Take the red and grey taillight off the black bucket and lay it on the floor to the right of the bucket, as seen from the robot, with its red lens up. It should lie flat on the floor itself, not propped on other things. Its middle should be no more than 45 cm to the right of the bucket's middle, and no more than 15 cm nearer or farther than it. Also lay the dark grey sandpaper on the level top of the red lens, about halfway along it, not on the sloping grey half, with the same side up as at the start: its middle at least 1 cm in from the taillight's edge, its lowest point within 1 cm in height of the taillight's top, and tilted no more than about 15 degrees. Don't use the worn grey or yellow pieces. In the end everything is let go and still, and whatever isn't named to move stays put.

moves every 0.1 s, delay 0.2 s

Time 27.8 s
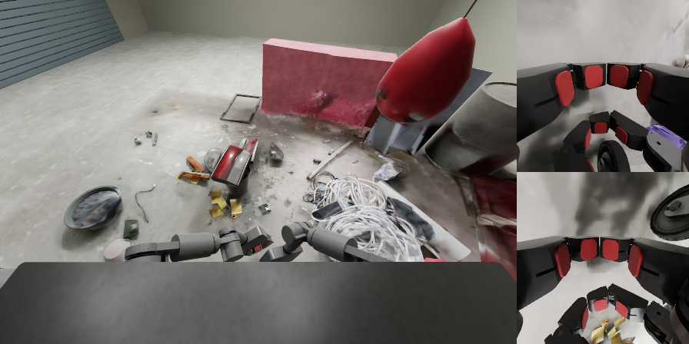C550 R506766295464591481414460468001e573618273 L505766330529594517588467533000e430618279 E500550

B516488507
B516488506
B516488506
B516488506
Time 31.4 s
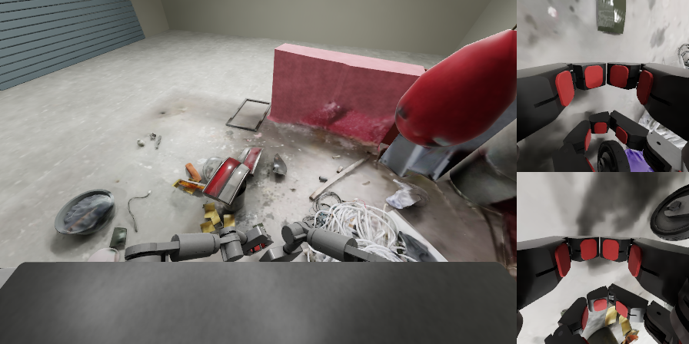C550 R506766295464591481414460468001e573618273 L505766330529594517588467533000e430618279 E500550

B516488506
B516488506
B516487506
B516487506
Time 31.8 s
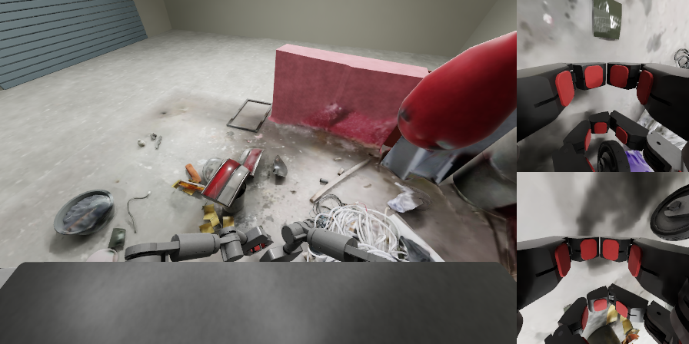C550 R506766295464591481414460468001e573618273 L505766330529594517588467533000e430618279 E500550

B512490505
B508493503
B504496502
hold
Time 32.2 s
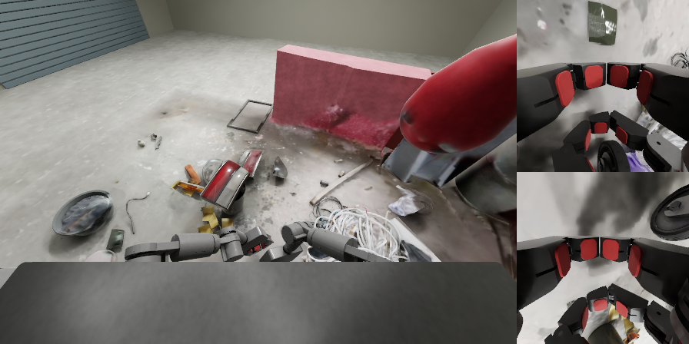C550 R506766295464591481414460468001e573618273 L505766330529594517588467533000e430618279 E500550

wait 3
B506499501
B511498502
B515498502
B518498502
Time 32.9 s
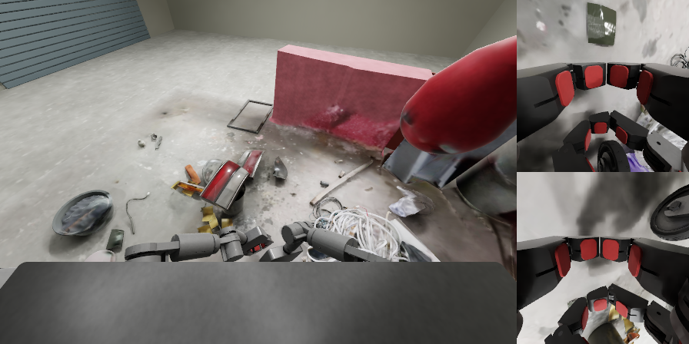C550 R506766295464591481414460468001e573618274 L505766330529594517588467533000e430618279 E500550

B520498502
B520499502
B520499503
B520499503
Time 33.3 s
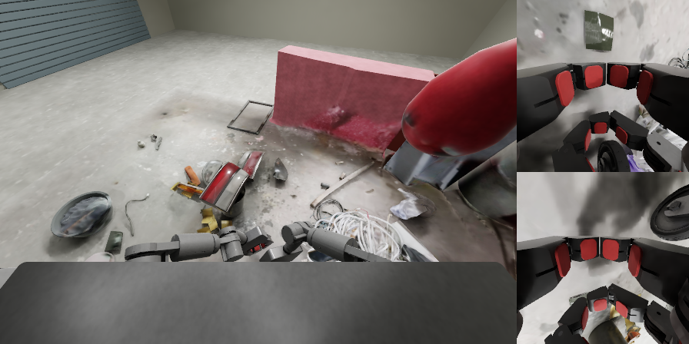C550 R506766295464591481414460468001e573618273 L505766330529594517588467533000e430618279 E500550

B520499503
B520499502
B520499502
B520499502
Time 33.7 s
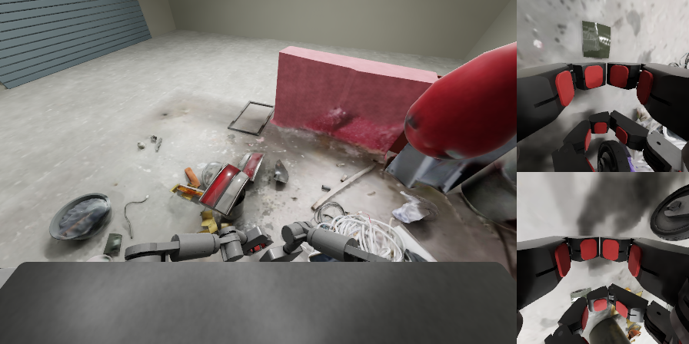C550 R506766295464591481414460468001e573618273 L505766330529594517588467533000e430618279 E500550

B520498503
B520498503
B520498503
B520499502
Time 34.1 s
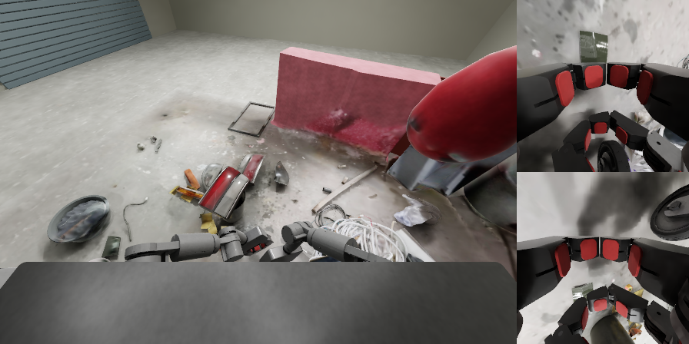C550 R506766295464591481414460468001e573618273 L505766330529594517588467533000e430618279 E500550

B520499502
B520499502
B520499503
B520499503
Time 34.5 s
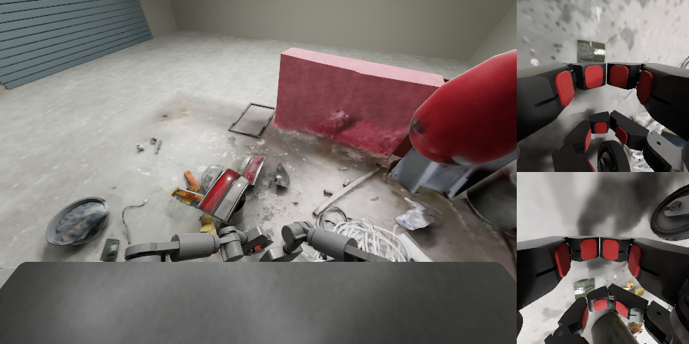C550 R506766295464591481414460468001e573618273 L505766330529594517588467533000e430618279 E500550

B520499503
B520499502
B520499502
B520499502
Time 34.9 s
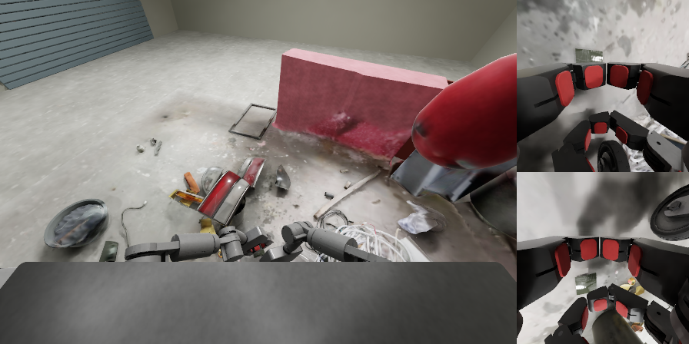C550 R506766295464591481414460468001e573618273 L505766330529594517588467533000e430618279 E500550

B520499503
B520498503
B520498503
B520498502
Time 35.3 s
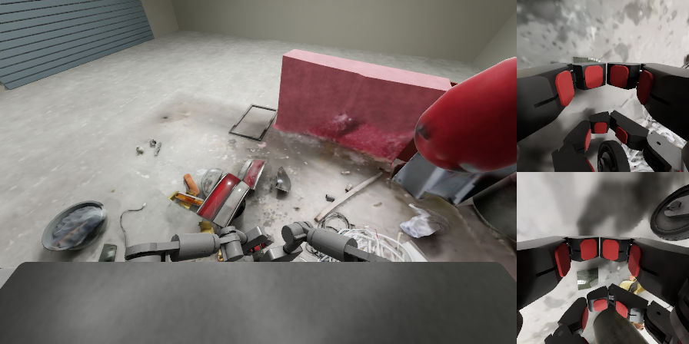C550 R506766295464591481414460468001e573618273 L505766330529594517588467533000e430618279 E500550

B520499502
B515499502
B510500501
B505500501
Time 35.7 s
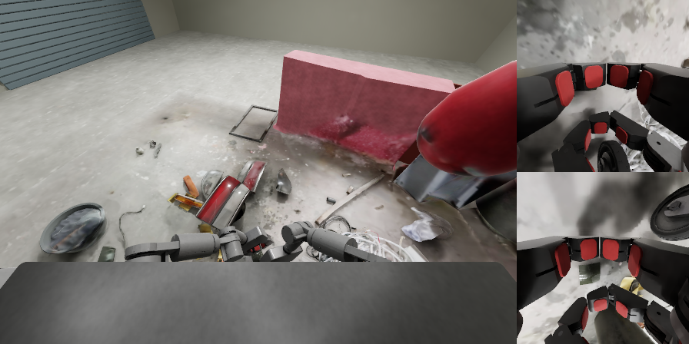C550 R506766295464591481414460468001e573618273 L505766330529594517588467533000e430618279 E500550

hold
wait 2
R499501501 L499502501
R499502502 L499503502
R498502502 L499502502
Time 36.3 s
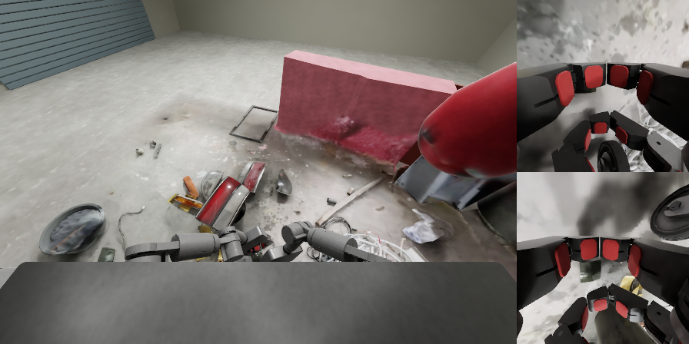C550 R506766296464591481414460468001e573618273 L505766330529594517588466533000e430618279 E500550

R498503502 L498503502
R497502502 L498502501
R497502502 L499502502e496513491
R498503502 L497504502499500499500e504506491
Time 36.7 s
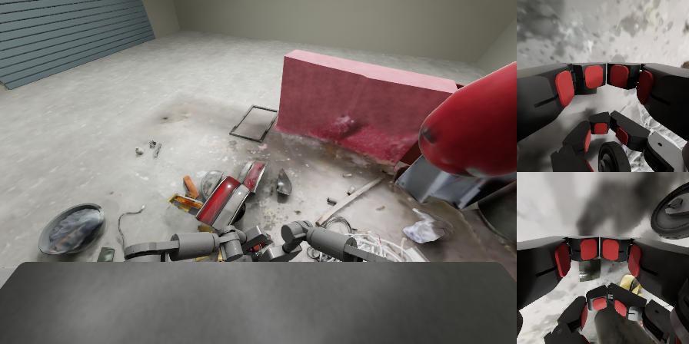C550 R505765296464591481414460468001e573617274 L504765331529594517588466533000e429618279 E500550

R498502503 L498503501
R498502503 L498502502
R499503503 L497504501
R498502501 L499502501
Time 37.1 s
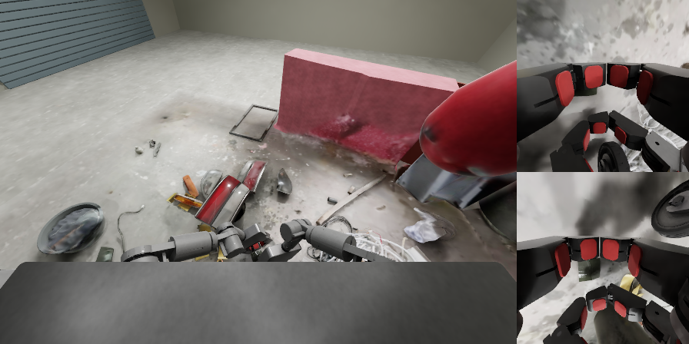C550 R505764297464591481414460468001e572617275 L504764332531594516588466533000e428620277 E500550

R498502501 L500501502
R499502502e497499502 L498503501e501503499
R498502503 L498503501
R497502503 L499503502
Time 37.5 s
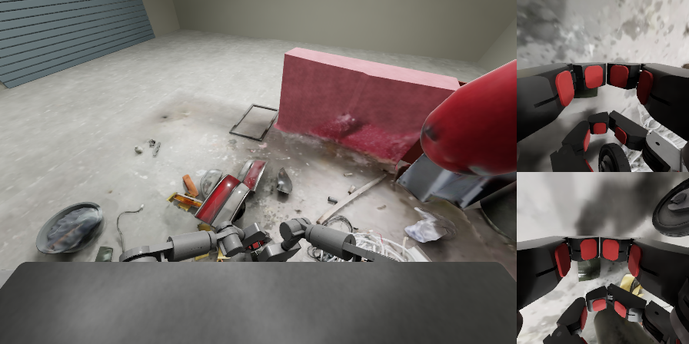C550 R504763298464591481414459468001e572616275 L503763333531594516588466533000e427621277 E500550

R498503502 L498504501e500503501
R498502502 L498502502
R498502503 L498502502
R498503503e498501501 L497504501e499503501
